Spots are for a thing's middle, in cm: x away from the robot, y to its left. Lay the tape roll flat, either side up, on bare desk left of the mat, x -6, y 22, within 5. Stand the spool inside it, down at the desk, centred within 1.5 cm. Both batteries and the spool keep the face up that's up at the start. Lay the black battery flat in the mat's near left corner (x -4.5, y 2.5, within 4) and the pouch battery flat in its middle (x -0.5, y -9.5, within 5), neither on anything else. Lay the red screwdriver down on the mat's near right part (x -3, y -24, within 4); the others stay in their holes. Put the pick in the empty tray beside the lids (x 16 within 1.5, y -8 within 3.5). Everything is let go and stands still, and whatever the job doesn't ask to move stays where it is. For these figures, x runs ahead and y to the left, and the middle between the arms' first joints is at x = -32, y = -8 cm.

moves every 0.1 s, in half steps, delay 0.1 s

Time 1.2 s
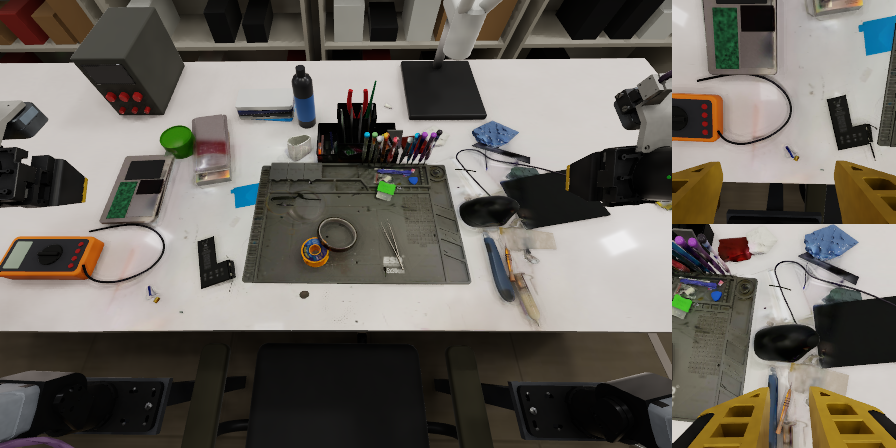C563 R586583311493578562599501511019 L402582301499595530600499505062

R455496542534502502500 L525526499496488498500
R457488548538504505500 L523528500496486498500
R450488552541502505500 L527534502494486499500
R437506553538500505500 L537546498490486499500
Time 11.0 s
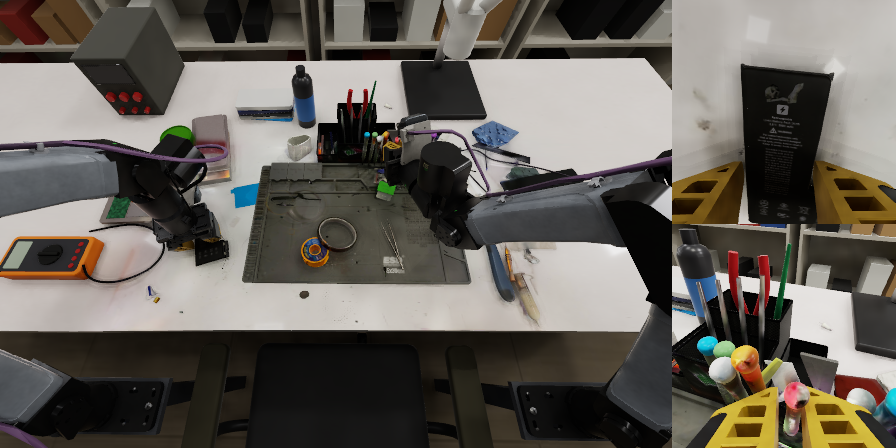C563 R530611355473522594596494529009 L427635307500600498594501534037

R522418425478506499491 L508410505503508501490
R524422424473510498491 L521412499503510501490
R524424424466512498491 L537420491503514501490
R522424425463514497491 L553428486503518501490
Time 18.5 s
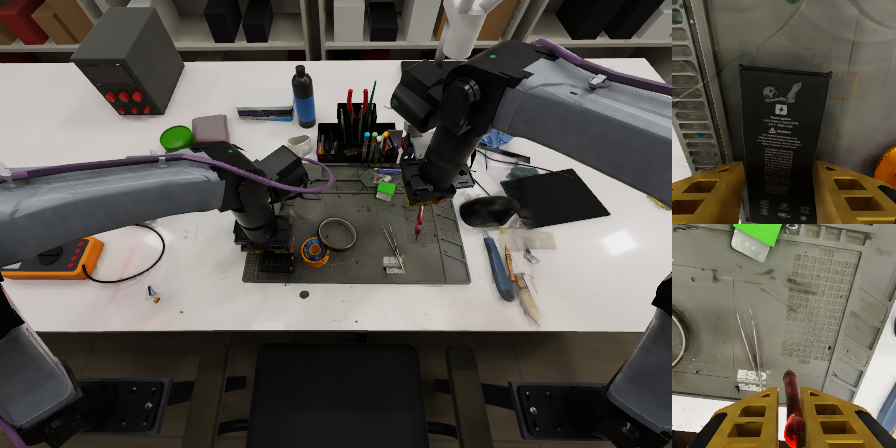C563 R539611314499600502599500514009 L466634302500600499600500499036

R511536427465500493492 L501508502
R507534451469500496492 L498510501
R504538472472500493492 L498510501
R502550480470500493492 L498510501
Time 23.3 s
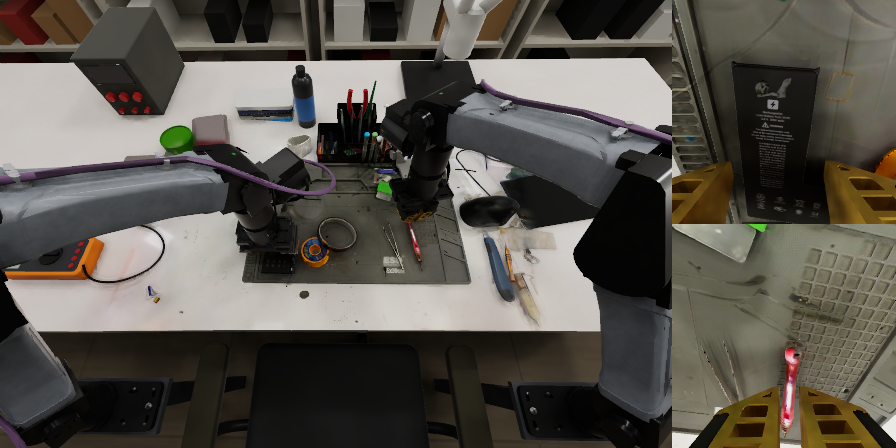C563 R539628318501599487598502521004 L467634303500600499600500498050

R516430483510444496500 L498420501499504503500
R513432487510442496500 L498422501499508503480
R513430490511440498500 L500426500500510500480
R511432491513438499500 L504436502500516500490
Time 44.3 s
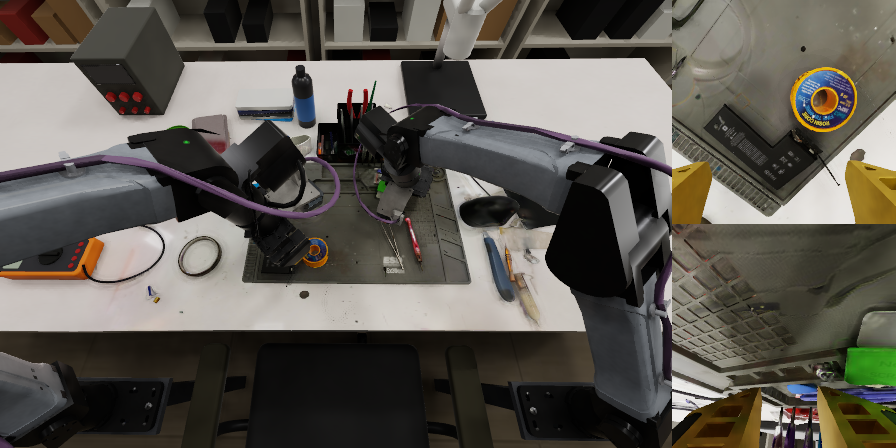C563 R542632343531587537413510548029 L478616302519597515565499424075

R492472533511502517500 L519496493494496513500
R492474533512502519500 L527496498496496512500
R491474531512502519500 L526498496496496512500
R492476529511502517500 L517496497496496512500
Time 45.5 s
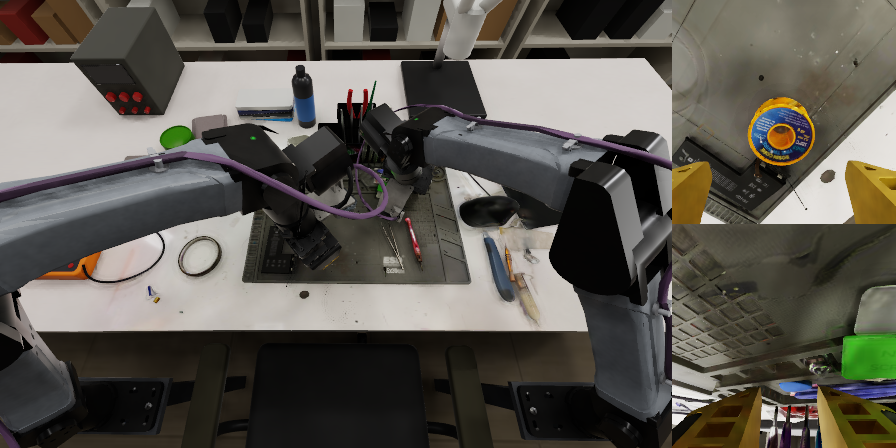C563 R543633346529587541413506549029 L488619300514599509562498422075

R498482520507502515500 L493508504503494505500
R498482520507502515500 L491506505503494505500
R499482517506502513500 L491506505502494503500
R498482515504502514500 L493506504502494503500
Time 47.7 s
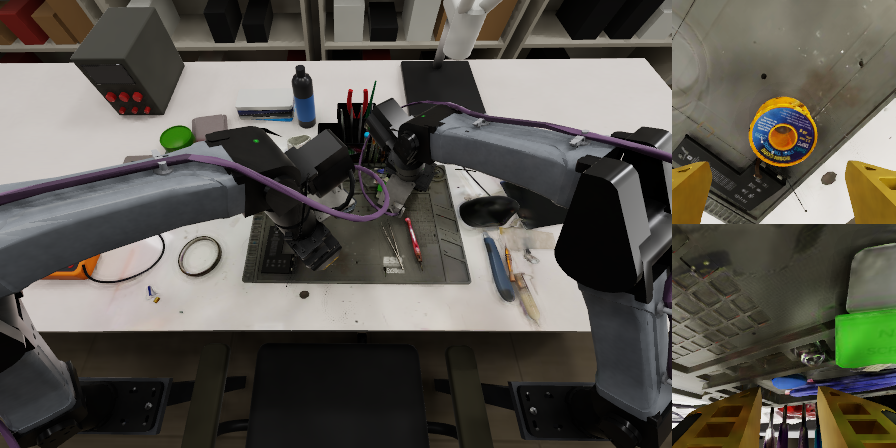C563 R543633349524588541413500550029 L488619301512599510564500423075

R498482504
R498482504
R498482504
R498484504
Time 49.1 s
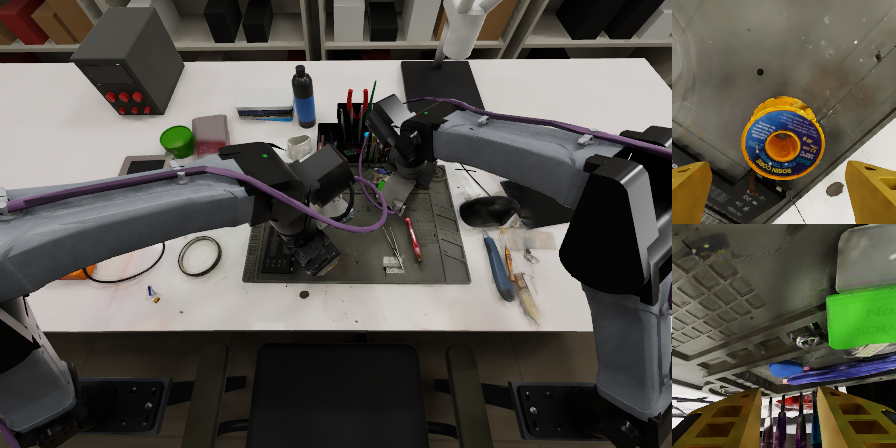C563 R543631349523587542413499550030 L487626300510599509564500423075

R511542498494502494500 L509528504
R513548499491502494500 L507528503
R514554501491502494500 L505524504
R514556501491502494500 L505520504
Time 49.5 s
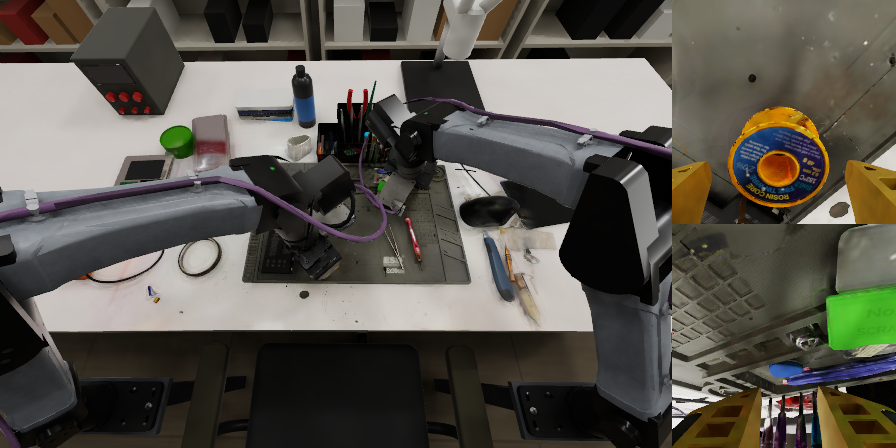C563 R543631349523587543413499550030 L488630300511599509564500423075

R513562499491502494500 L505514504
R512566497490502492500 L502508503
R513570494489502493500 L501504502
R515574493488502491500 L501502502500500500467
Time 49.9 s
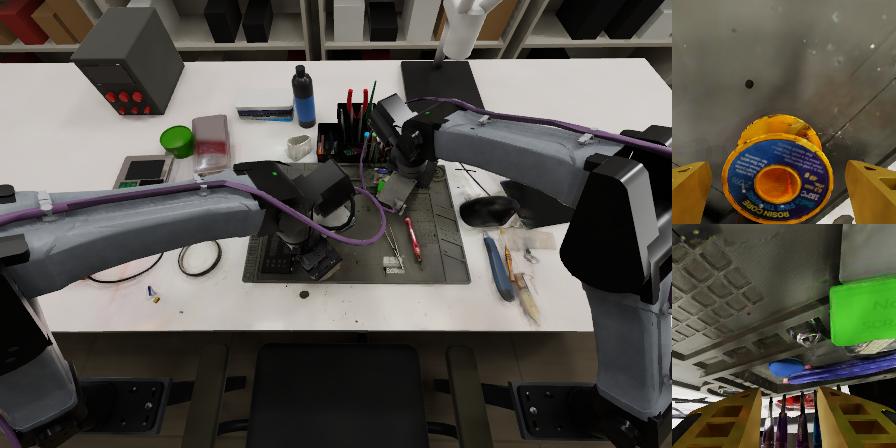C563 R543631350523587543414498551030 L488632300511599510564500423075

R515576493488502491500 L501500502500500500467
R514578492486502490500 L501500502500500500483
R514572492488502491500 L501500502500500500489
R514566492488502491500 L501500502500500500488
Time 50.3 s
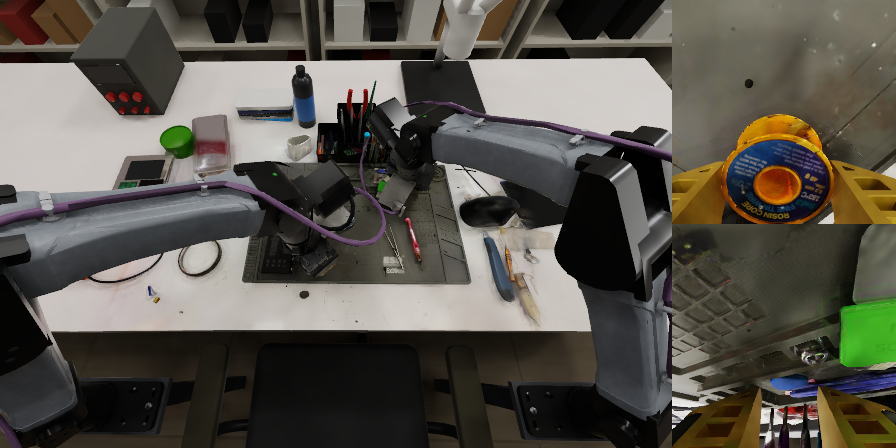C563 R543633350524587542414499551030 L488632300511599510564500423054

R511562491489500493500 L501500502500500500488
R513562490488500491500
R513562490488502491500
R513562490488502491500
R513562490488502491500
R513562490488500491500
R513562490488502491500
R512558488489500493500
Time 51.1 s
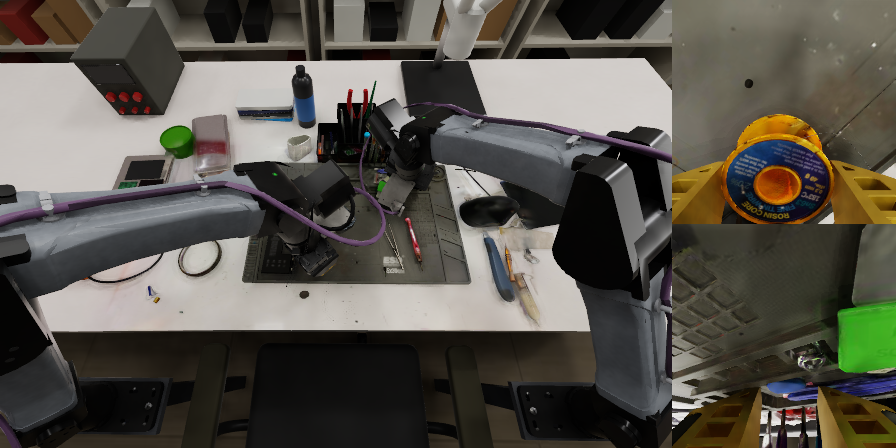C563 R543634351524587543414499551030 L488632300511599510564500424054

R510558486487500494500
R510558486487500494500
R509558485486500492500
R509558485486500492500
R509556485487500494500
R509556485487500494500
R509558485486500492500
R509556485487500494500
R509556485487500494500
R509558485486500492500
R509558485486500492500
R509556485487500494500
R509556485487500494500
R509558485486500492500
R509558485486500492500
R509558485487500494500 L500474500
R509556485487500494500 L500448500
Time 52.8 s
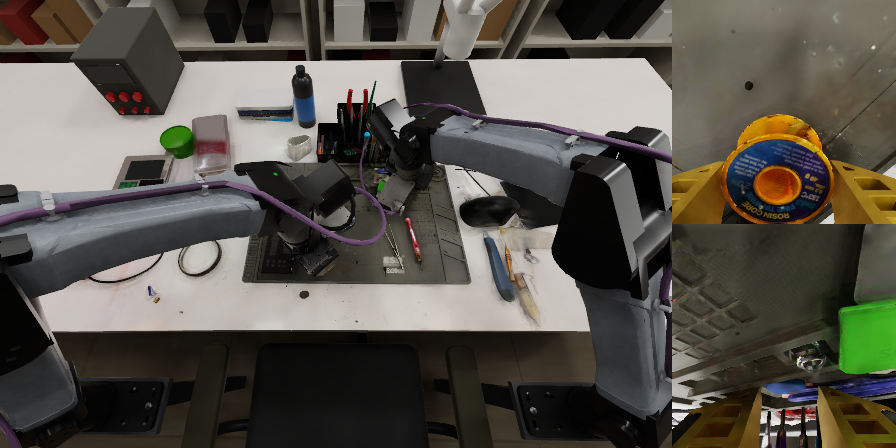C563 R544634351524587543414499551030 L488632300511599510564500424054

R509556485487500494500 L497420502
R509558485486500492500 L489402497
R509558485486500492500 L479396492
R509556485487500494500 L445412491497492502490
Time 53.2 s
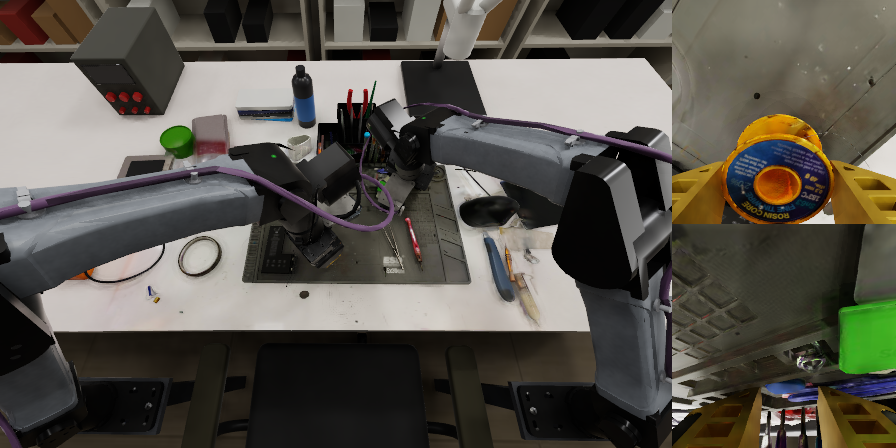C563 R544634351524587543414499551030 L490625302512599511564500424054

R509556485487500494500 L415430489498486501490
R509558485486500492500 L394440488500482500490
R509558485486500492500 L383452493500478500490
R509556485487500494500 L389460496502478496490
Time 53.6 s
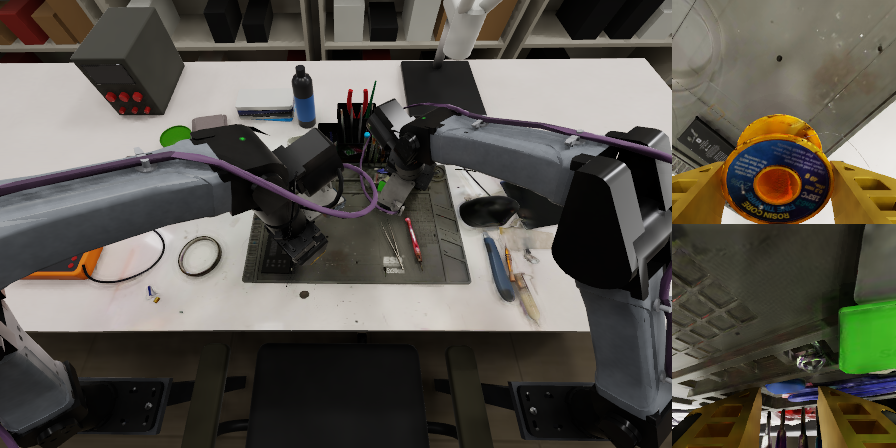C563 R544634351524587543414499551030 L481618300510599509568500427054

R509556485487500494500 L394470495502478496490
R509558485486500492500 L422472496504484495490
R509558485486500492500 L428472502507482493490
R509558485487500494500 L424472502509482492490
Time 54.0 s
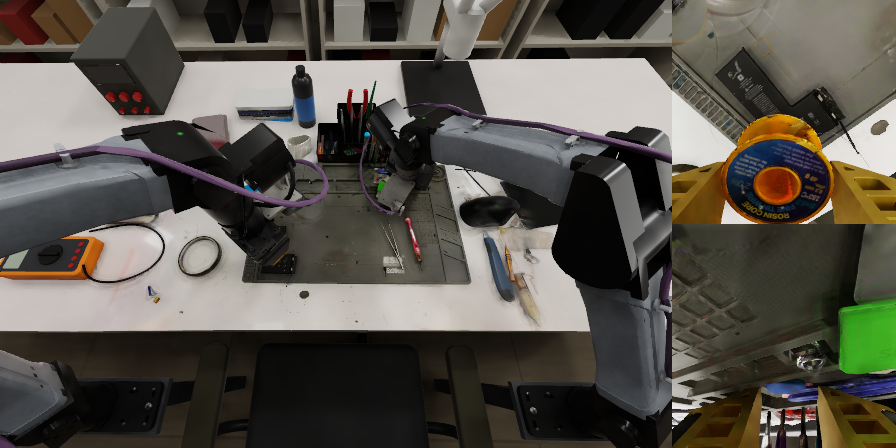C563 R544634351524587543414499551030 L466617299506600508575501433054

R509558485486500492500 L407474501507480493490
R509558485486500492500 L428472505509482492490
R509558480486500492495 L430474505509484492490
R510558478483500492495 L427478500509486492490
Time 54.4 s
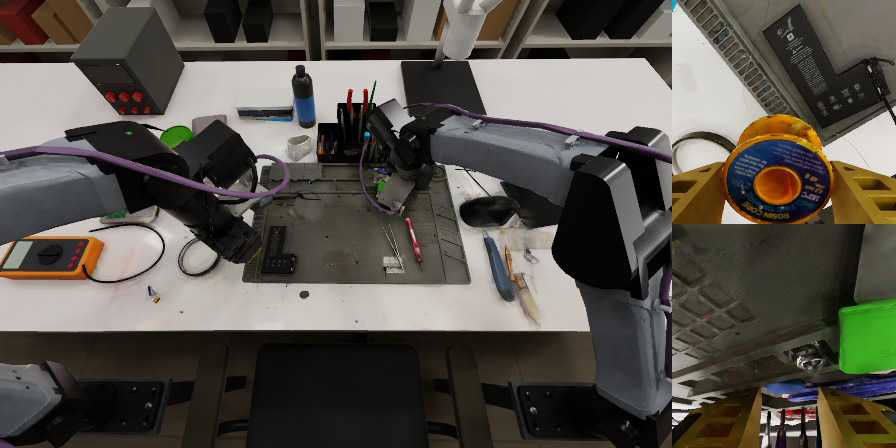C563 R544634351524587543414499551029 L453617299505600509581501441054

R509560473481500493500 L410482499507482493490
R508558471481500493500 L429478499507488493490
R508560467480498491500 L432480500509490492490
R508560464478498490500 L428488497509492495490
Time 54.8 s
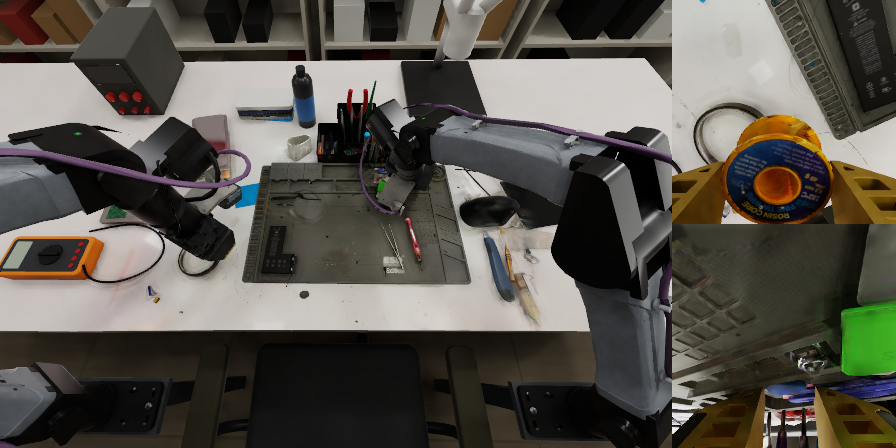C563 R544634351524587543414499551026 L441616300504599510587501450054

R506562461478498490500 L419492494509490495490
R509562461478498490500 L441488496509494495490
R509562457475498490500 L463500497510498494490
R509564454472498489500 L477512498510502494490
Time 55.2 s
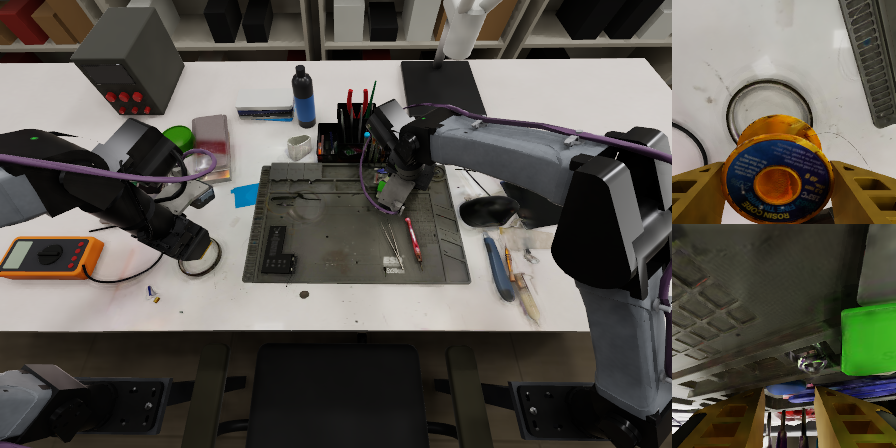C563 R544634351524587543414499551025 L430617299503599510590502457054

R510564452472498489500 L476520496507500493490
R510564452472496489500 L482510502507500493490
R510564452472498489500 L491504505511502491490
R510564452471498487500 L498504504511504491490
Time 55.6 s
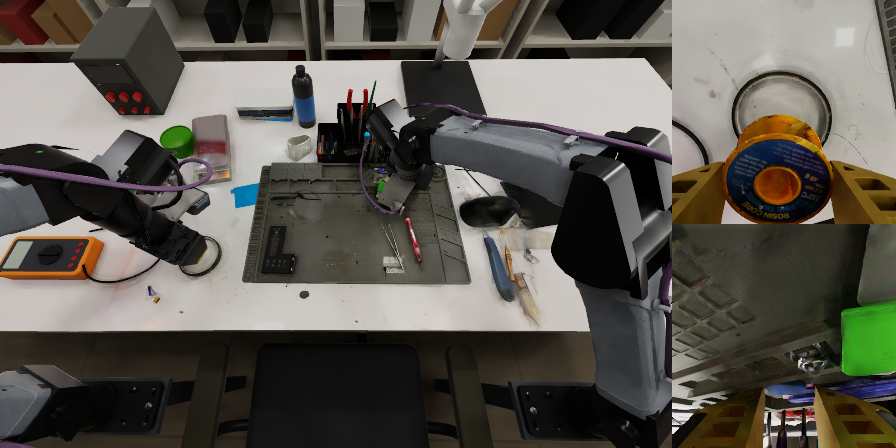C563 R544634351524587543414499551025 L427622299502600510591502459054

R510564452472498489500 L499508498507504493490
R510564452472498489500 L500506500507504493490
R510564452472498489500 L500506500507502493490
R512564450472498489500 L499510498506502494490
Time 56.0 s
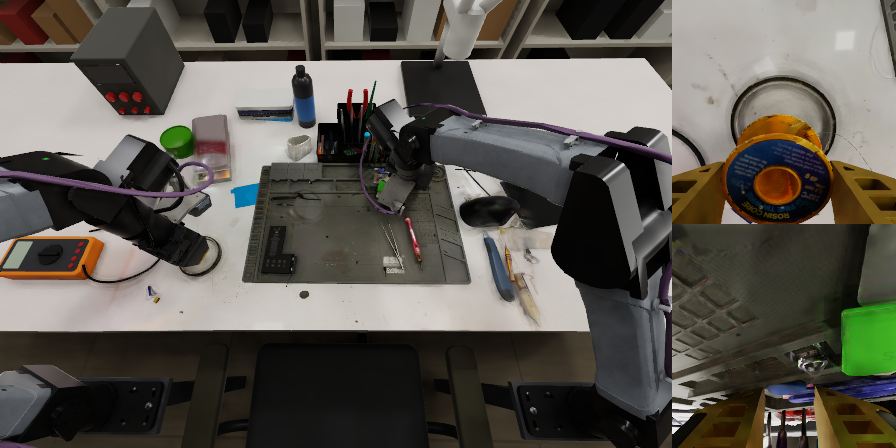C563 R544634351525587543414499551025 L427624299503599511591502458054

R510564452472498489500 L498508497506502494490
R510562452472498489500 L499504498506502494490
R510562452472498489500 L499500498504502495490
R510562452472496489500 L499498498504502495490
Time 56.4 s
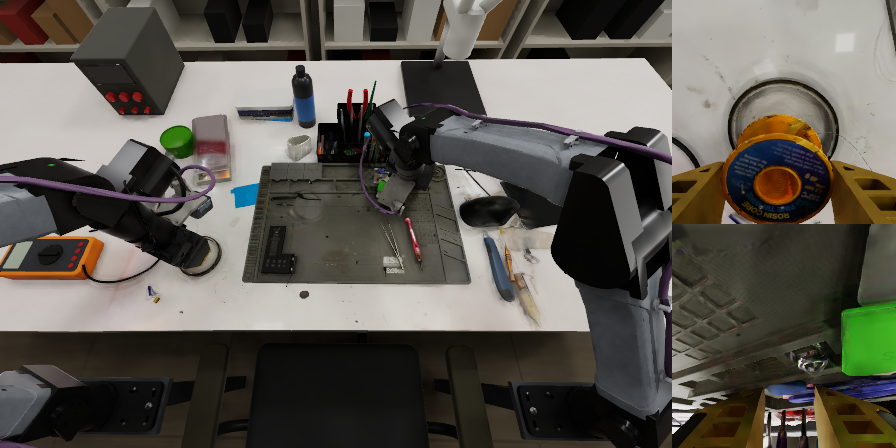C563 R544634351525587543414499551025 L427626299503599512591502458054

R510562452472496489500 L498498497504502495490
R510562452472498489500 L498498497504502495490
R510562452472498489500 L497498495504502495490
R510562452472498489500 L497498495502502496490
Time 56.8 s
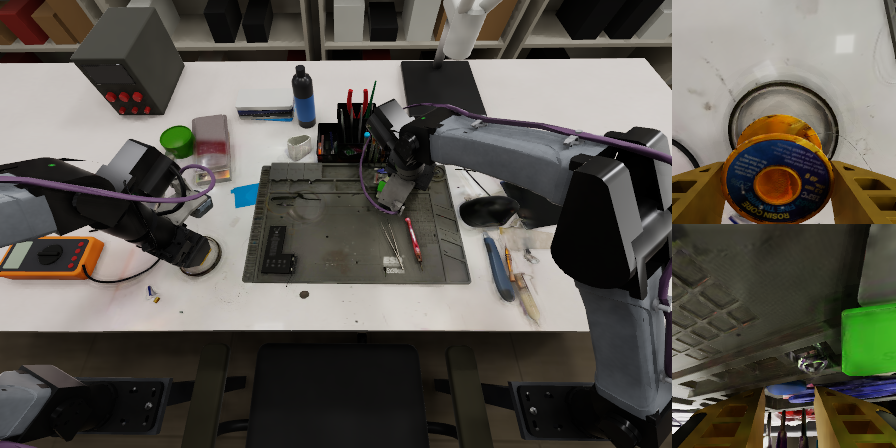C563 R544634351525587543414499551025 L427626300504599513591502458054

R510562452472498489500 L497498495
R510562452472498489500 L497498495
R510562452472498489500 L497498495
R510562452474498488500 L497498495
R510562452474496488500 L497496495
R510562452474496488500 L501494497504502495490
R510562452472498489500 L503490501504502495490
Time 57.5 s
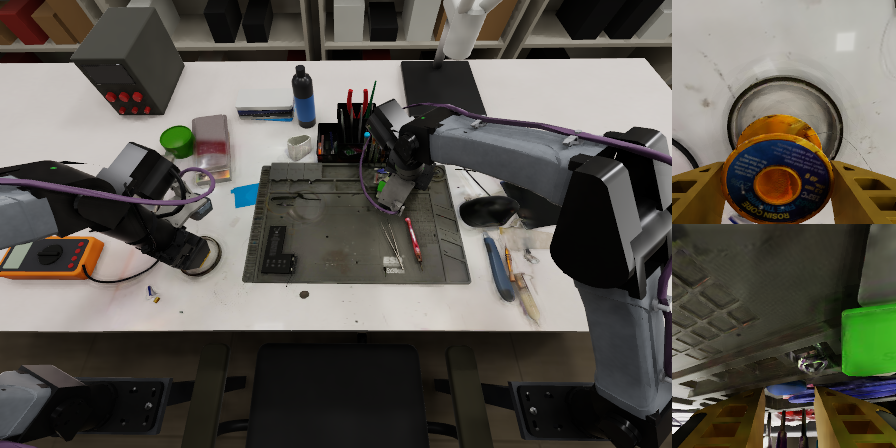C563 R544634351525587543414499551025 L426627299503599512591502458054

R510562452474498488500 L504488502504502495490
R510562452474498488500 L504488502504502495490
R510562452474498488500 L506488501504500495490
R510562452474498488500 L506488501504500495490
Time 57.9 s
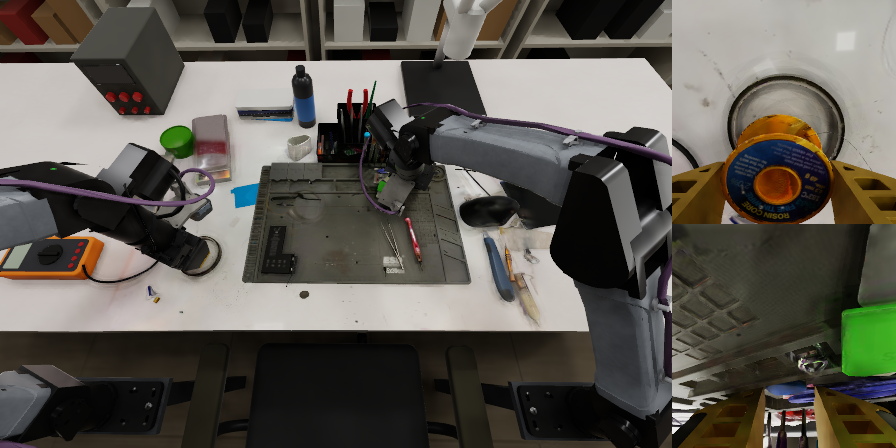C563 R544634351525587543414499551025 L426627299503599512591502458054

R510562452474496488500 L506488501504500495490
R510562452472496489500 L506488501504500495490
R510562452472498489500 L506488501504500495490
R510562452474498488500 L506488501504500495490
R510562452474498488500 L506490501504500495490
R510562452474498488500 L503494501
R510562452474498488500
R510562452474496488500
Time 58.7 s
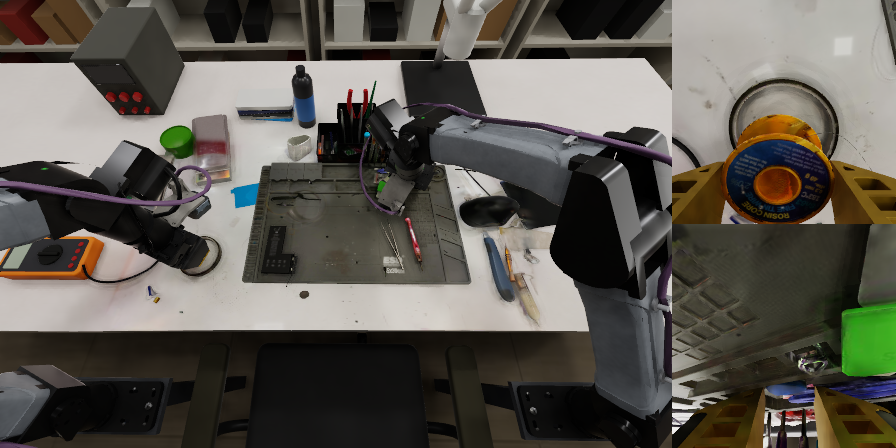C563 R544634351525587543414500551025 L427625299505599514590501457054

R510562452474496488500
R508548455476498491500 L501514502
R505532462480498494500 L503526505
R502518466483498496500 L503532508
R500504469487498498500 L503536508
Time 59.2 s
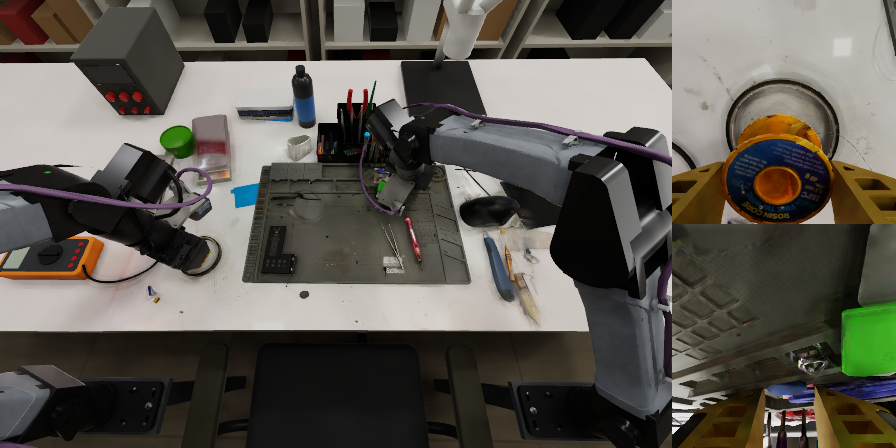C563 R544634351525587543414500551025 L427627299506599515590501457054

R496492474491498501500 L501540506
R494480478494498501500 L502542503
R494480478494498501500 L501542502
R494480478494496501500 L502540503
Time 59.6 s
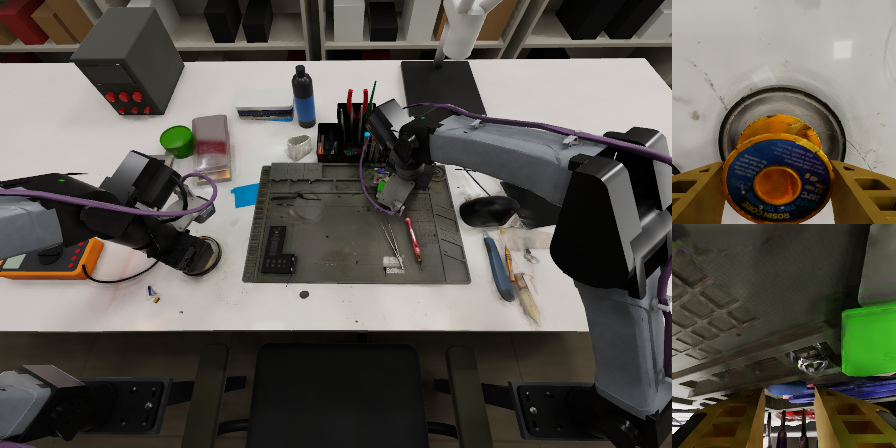C563 R544634351525587543414500551025 L427630300506599515590501457054

R494480478494496501500 L501532502
R494480478494498501500 L501524502
R494480478494498501500 L501518502496500500514
R494480478494498501500 L500516500496500500509
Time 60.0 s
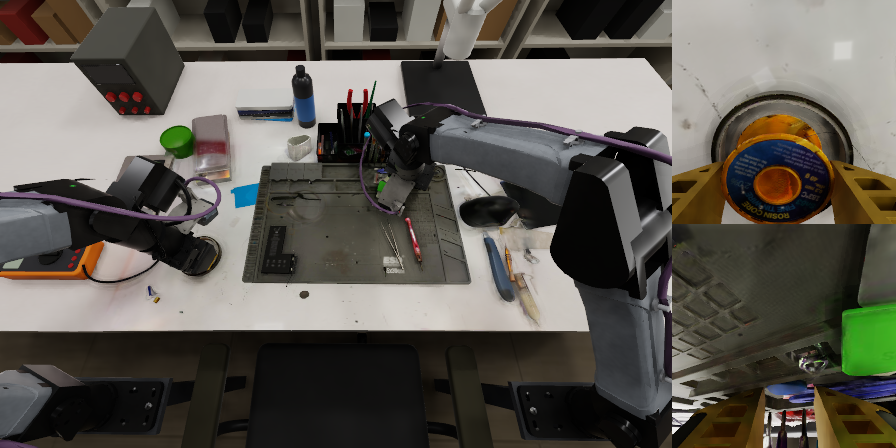C563 R544634351525587543414500551025 L427633300506599516590501457055

R494482478494498501500 L498518497494500501506
R494480478494498501500 L498518497494500501500
R495480480494498501500 L497518495494500501500
R494480478494496501500 L497518495493500504500
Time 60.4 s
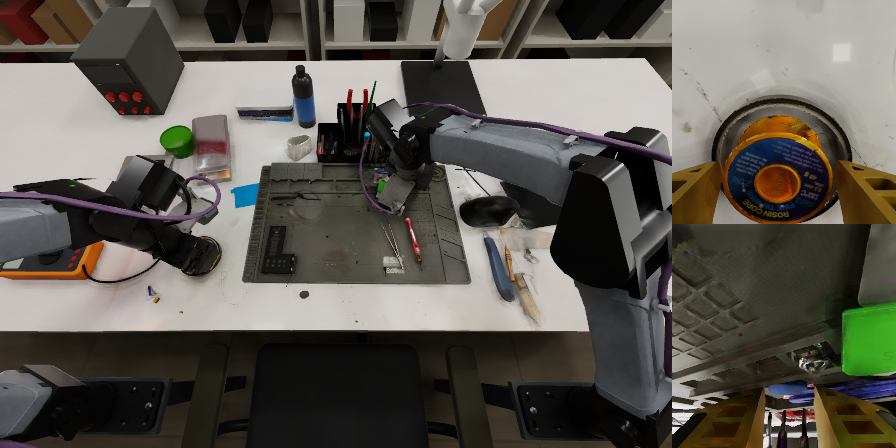C563 R544634351525587542414500551025 L428633300507598517591500458063

R494480478494496501500 L497518495493500504500
R495488477494498501500 L497498495493500504500
R495494477493498500500 L497478495493500504500
R497500476491498501500 L496450490493500504500
R497506476490498499500 L496422490
R497508476490498499500 L496418490
R498512473489498497500 L491426477
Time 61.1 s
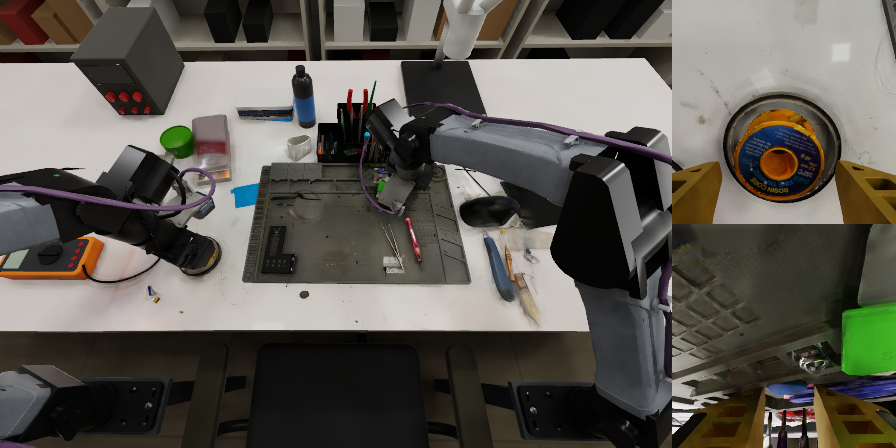C563 R544634351525587542414500551025 L428626301508598517591500458063

R498514473489498497500 L486444466491500505500
R498518473489498497500 L483452461489500505500
R499520472486498497500 L487456468490500504500
R499520472486498497500 L490460476493500504500
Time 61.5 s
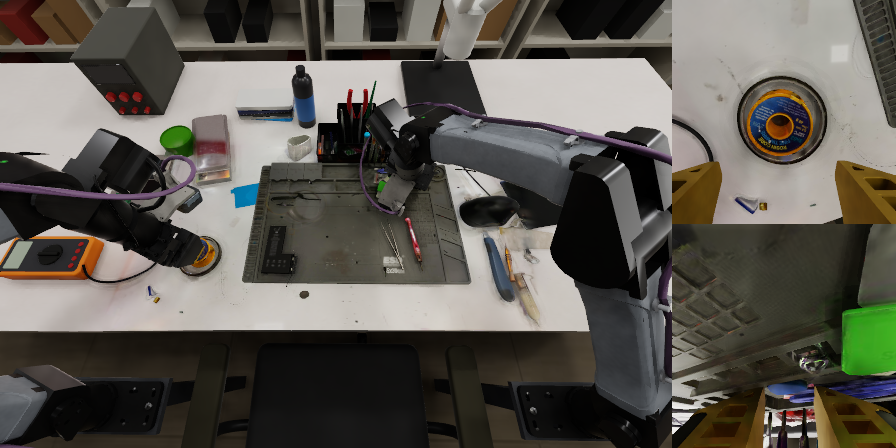C563 R544634351525587542414500551025 L427618298507598517591500458063

R499520472486498497500 L492472484495500503500
R499524472486498497500 L492474484495500503500
R499526472486498497500 L493474485
R499528472486498497500 L494470487
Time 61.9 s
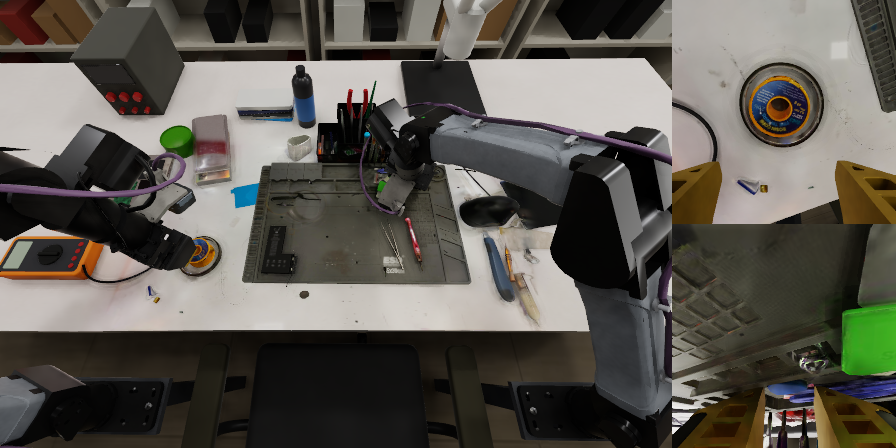C563 R544634351525587542414500551025 L426615296507599516591500458063

R501530471485498495500 L495470489
R501532471485498495500 L495470489
R501534471485498495500 L495474489
R501534471485498495500 L495478491
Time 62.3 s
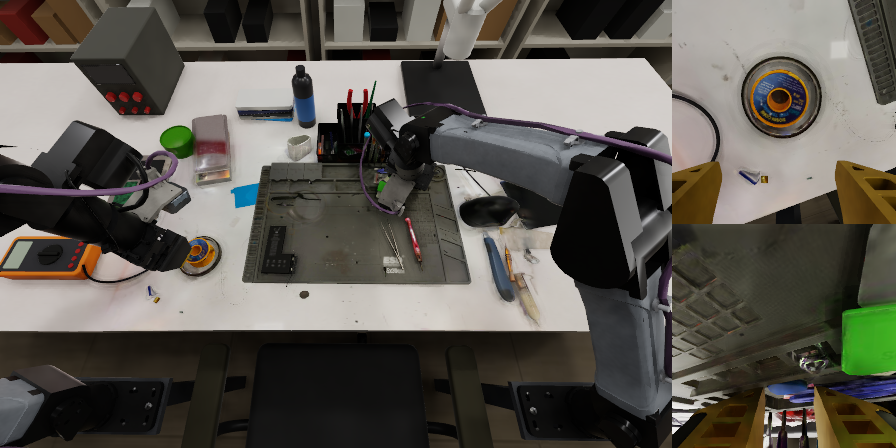C563 R544634351525587542414500551025 L425612295507599516591500458063

R501532471485498495500 L496482493
R501532471485498495500 L497484495
R501532471485498495500 L498484497
R501532471485498495500 L499484498
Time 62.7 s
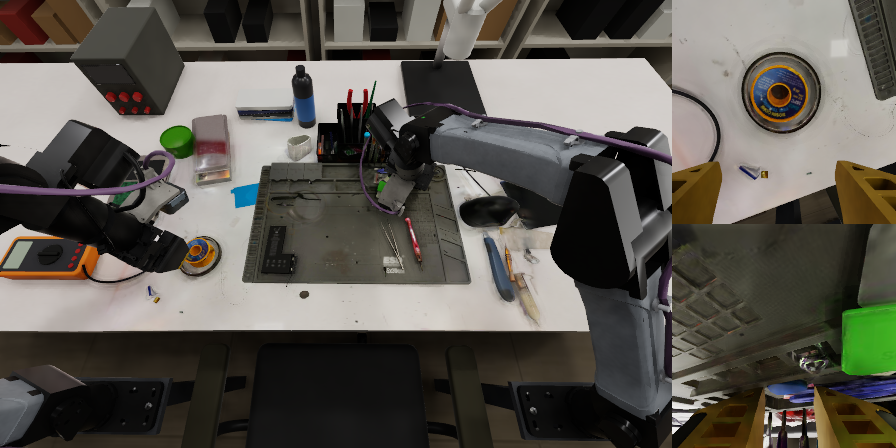C563 R544634351525587542414500551025 L425612294507599515591500458063

R501532471485498495500 L499484498
R501532471485498495500 L499488498
R501532471485498495500 L498492497
R501532471485498495500 L498492497
